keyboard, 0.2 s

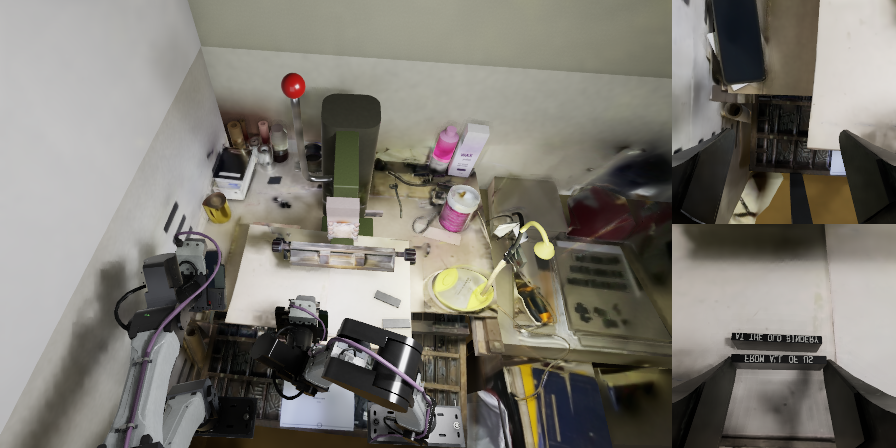R -57 923 330, 8 29 95, 100 0 -8, 70. L -293 833 347, 3 71 70, 100 -1 -4, 87. Camera 947, 2 84 54, 100 -2 0

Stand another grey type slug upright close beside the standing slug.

R> w1 x10
